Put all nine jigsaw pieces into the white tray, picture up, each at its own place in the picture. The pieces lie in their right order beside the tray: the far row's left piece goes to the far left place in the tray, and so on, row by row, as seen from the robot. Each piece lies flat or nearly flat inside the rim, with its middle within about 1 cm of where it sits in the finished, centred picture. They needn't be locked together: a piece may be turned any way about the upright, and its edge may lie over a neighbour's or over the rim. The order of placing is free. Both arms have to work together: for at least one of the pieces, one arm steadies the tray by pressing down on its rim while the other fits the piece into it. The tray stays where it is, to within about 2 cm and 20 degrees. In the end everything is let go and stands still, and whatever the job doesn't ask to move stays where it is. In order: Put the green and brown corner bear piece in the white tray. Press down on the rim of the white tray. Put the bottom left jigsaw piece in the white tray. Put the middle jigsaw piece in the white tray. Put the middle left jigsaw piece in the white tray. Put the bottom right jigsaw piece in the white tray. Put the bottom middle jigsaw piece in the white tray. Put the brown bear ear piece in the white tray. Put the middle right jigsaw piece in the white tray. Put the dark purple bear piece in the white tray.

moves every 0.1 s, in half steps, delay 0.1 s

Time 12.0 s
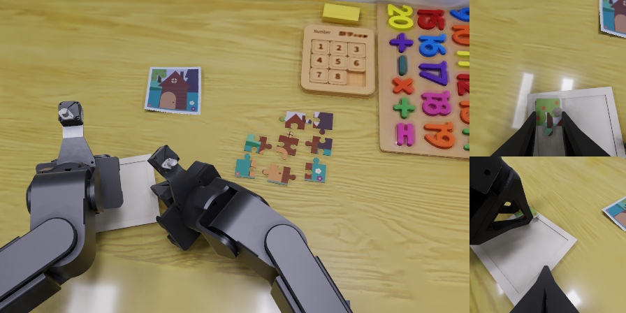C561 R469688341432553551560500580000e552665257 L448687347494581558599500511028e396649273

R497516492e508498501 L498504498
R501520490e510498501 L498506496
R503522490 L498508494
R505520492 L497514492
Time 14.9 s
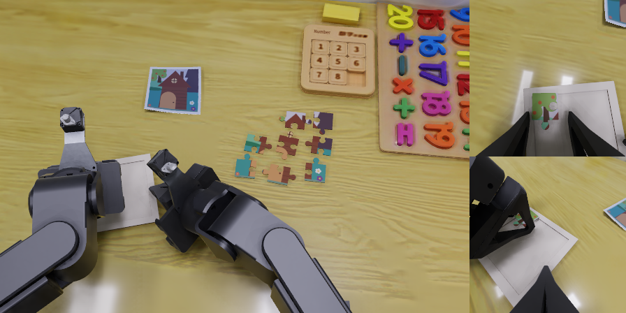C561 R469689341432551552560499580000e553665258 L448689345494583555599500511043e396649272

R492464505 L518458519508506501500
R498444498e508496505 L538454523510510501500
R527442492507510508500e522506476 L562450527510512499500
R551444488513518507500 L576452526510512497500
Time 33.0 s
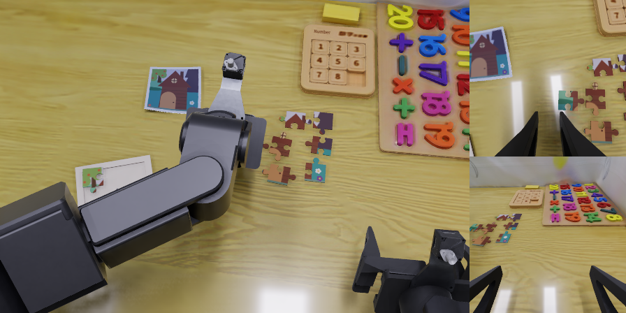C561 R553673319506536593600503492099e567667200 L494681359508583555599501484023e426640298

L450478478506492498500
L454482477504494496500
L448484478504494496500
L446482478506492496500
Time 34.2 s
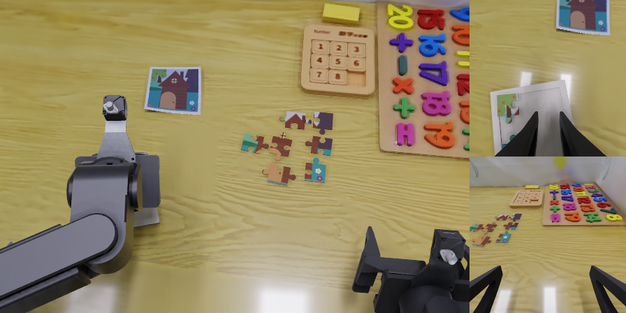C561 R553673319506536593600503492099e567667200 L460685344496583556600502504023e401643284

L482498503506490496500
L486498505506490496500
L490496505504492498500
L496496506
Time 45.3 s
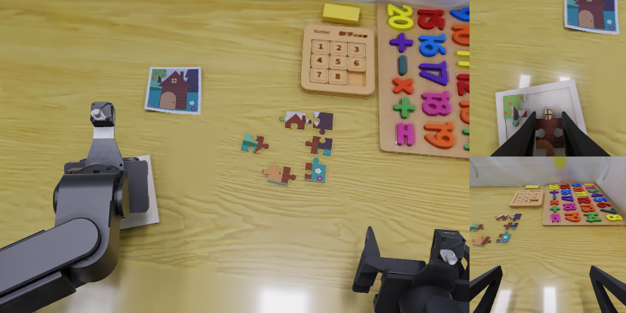C561 R553673319506536593600503492100e567667200 L458686345498581558600500503028e397643282

L486516497
L488514499
L490514501
L492510499
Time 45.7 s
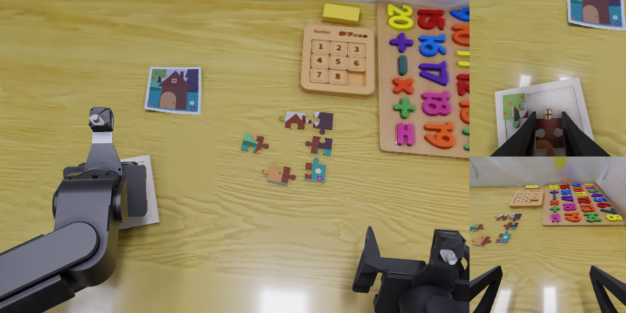C561 R553673319506536593600503492100e567667200 L457688345498581559600501503028e397644281

L494508496
L496504498
L496502498
L496502498
L496502498
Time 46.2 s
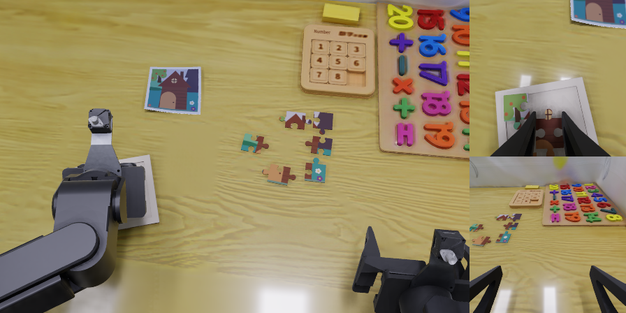C561 R553673319506536593600503492100e567667200 L456689345498581558600501503028e397644280

hold
hold
hold
hold
L500500500500500500514
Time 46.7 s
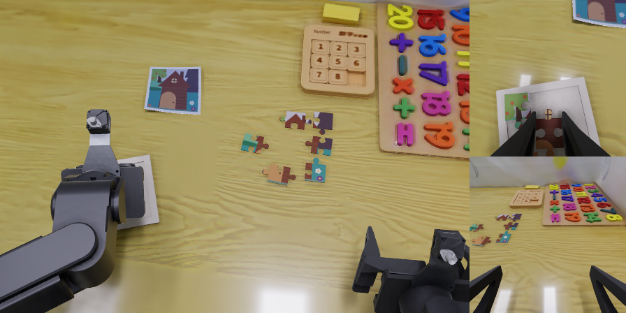C561 R553673319506536593600503492100e567667200 L456689345497581558600500504028e397644280

L500500500500500500510
L500500500500500500506
hold
L502486506
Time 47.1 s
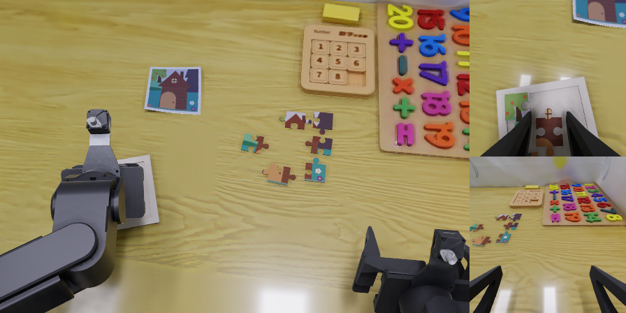C561 R553673319506536593600503492100e567667200 L456689345497581558600500504038e397644280

L503470510
L524460520502508500519
L545450531506516500519
L565456533506516500511
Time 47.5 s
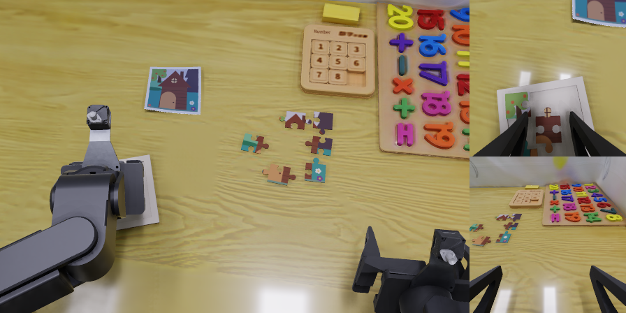C561 R553673319506536593600503492100e567667200 L458685347499583556600500501055e399643283

L580468528504516500500
L578476524504514500500
L570484527504514502500
L568490529504514504500
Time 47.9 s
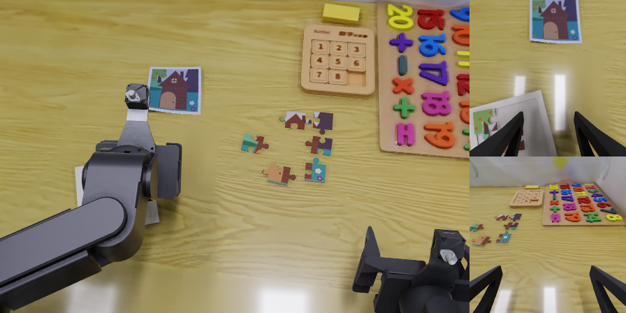C561 R553673319506536593600503492100e567667200 L471682350506582557600499492056e406641289

L564490527504512502500
L570490527504512502500
L571492531502512502500
L566492527502512502500
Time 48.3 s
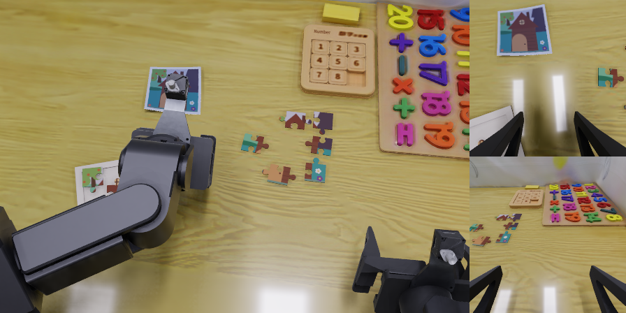C561 R553673319506536593600503492100e567667200 L484682354510582556599499484056e414641294

L566488527504512502500
L566492529502512502500
L564490527502510502500
L558494524504510502500
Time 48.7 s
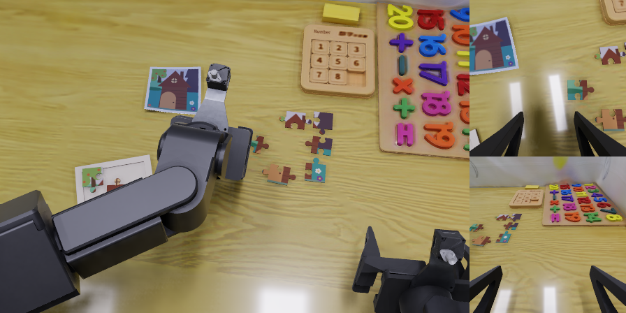C561 R553673319506536593600503492100e567667200 L496682358514582555597499477056e423640297

L546504521502512502500
L535510517500510502500
L525502518502506502500
L523498516
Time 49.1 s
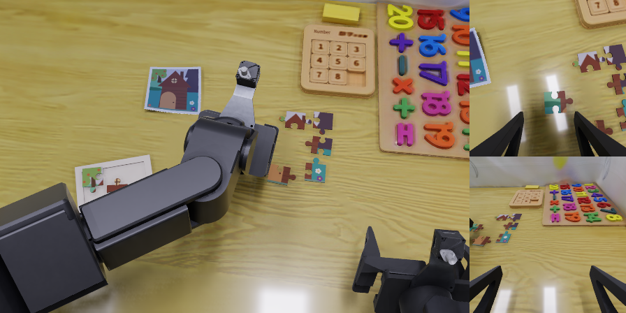C561 R553673319506536593600503492100e567667200 L503685360518582554596499471056e429640299

L523498514
L523498510
L521496510
L517496511
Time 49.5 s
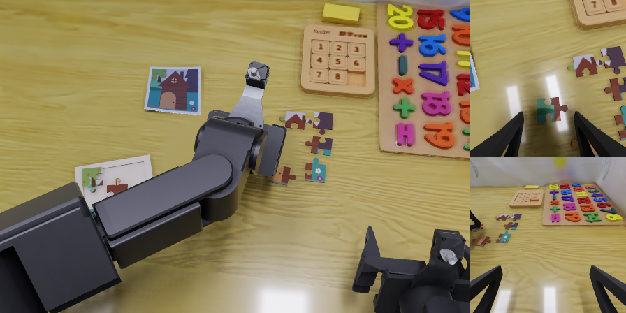C561 R553673319506536593600503492100e567667200 L505687361517582554596499471056e432640299

L515498509
L513500509
L511500507
L508498503
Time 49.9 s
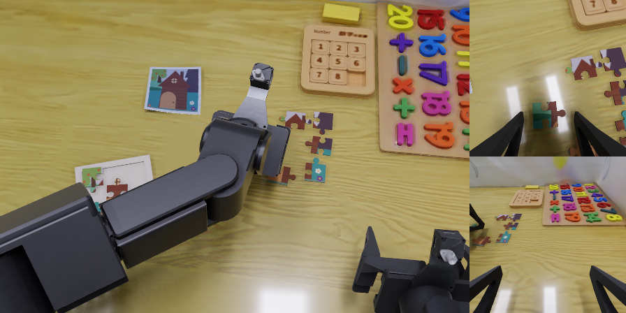C561 R553673319506536593600503492100e567667200 L506689362517582555596500470056e434640299

L508494503
L510492503
L510492503
L510492501
L508492501
L504494504
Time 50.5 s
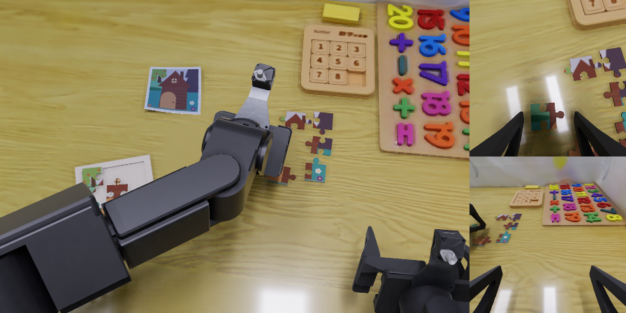C561 R553673319506536593600503492100e567667200 L507689362517582554595499470056e434640299

L504494504
L502494504
hold
hold
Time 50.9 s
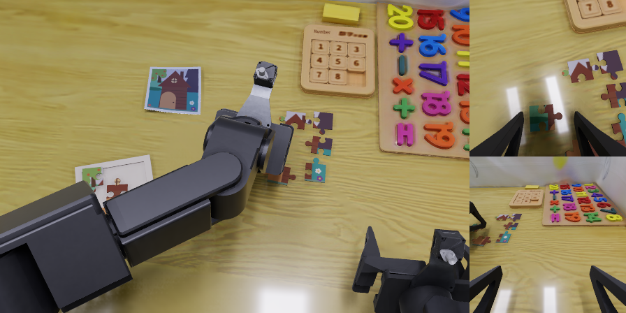C561 R553673319506536593600503492100e567667200 L507688362518582555595499470056e435640299

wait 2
L496504500
L492508501500502500500
L490512501
L488518501
L486524501
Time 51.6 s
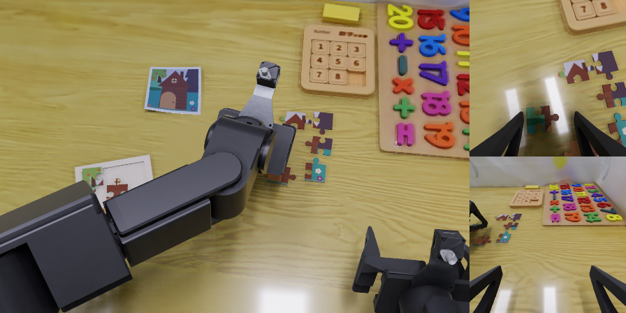C561 R553673319506536593600503492100e567667200 L508688363519581555595499468056e435639299

L488524499
L488524495
L487524491
L487528487
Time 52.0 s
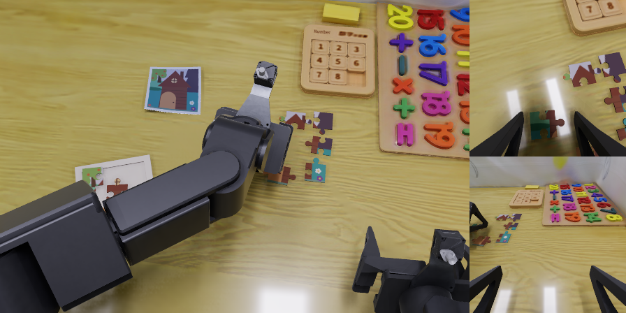C561 R553673319506536593600503492100e567667200 L507689364519580556595500468056e435640299

L485532483
L483528487496498502477
L483524491498498502477
L489522489496498500488
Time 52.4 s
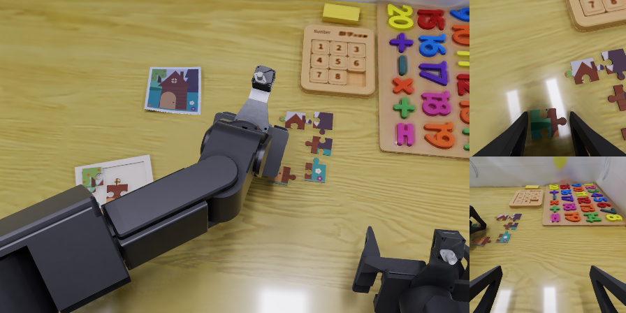C561 R553673319506536593600503492100e567667200 L506690364519580557595500469039e434640299

L491522487
L493522487496500500495
L493522487496500500495
L500494502496498500505
L508468519
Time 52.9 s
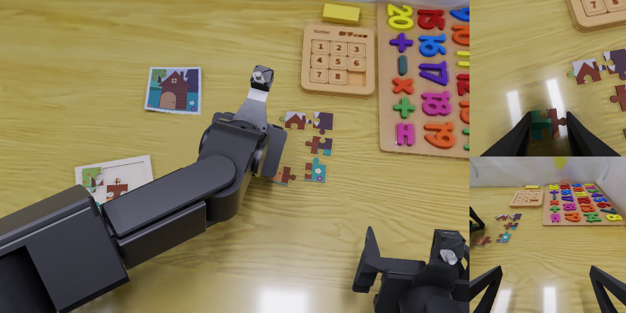C561 R553673319506536593600503492100e567667200 L506690364519580556595500468039e433640299

L485446511498492500500
L460432497502488500500
L443442484506492498500
L432458483508492497500
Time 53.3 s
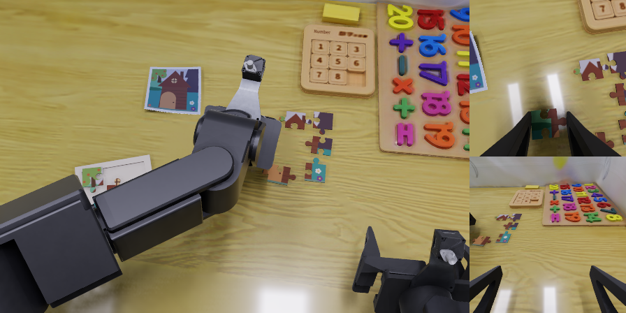C561 R553673319506536593600503492100e567667200 L500683362514583554597500475039e429638300

L432472475504492500500
L460484477
L460496473502496498500
L445500468502492500500
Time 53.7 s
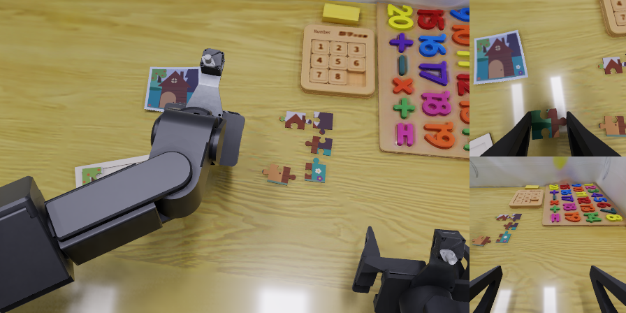C561 R553673319506536593600503492100e567667200 L490679359512582557598500480039e418637298

L427502464502492500500
L448502478
L454498477500494500500
L450492474502492498500
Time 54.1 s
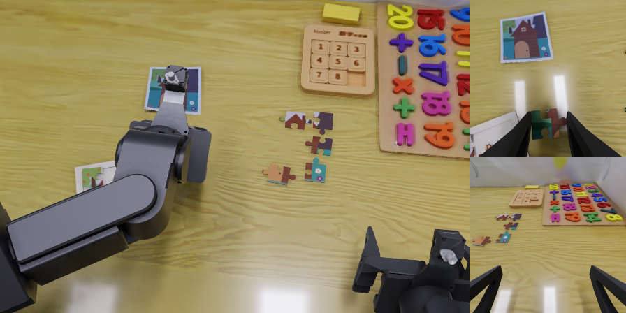C561 R553673319506536593600503492100e567667200 L479680354508582556599501485039e409638293

L427494470504492498500
L442500478502492500500
L450496478502492500500
L452488476502494498500
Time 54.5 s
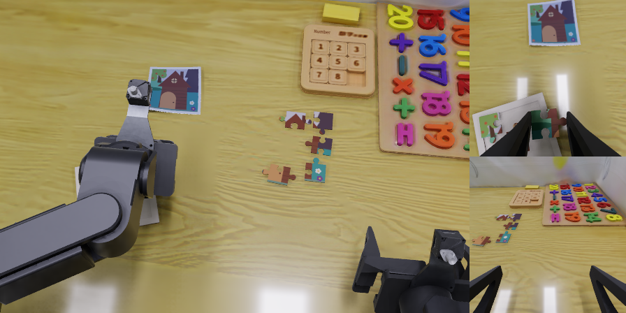C561 R553673319506536593600503492100e567667200 L468680349505582557599501490039e400639288

L427494468502492498500
L440498481502492500500
L458506481502492500500
L471510484502490498500
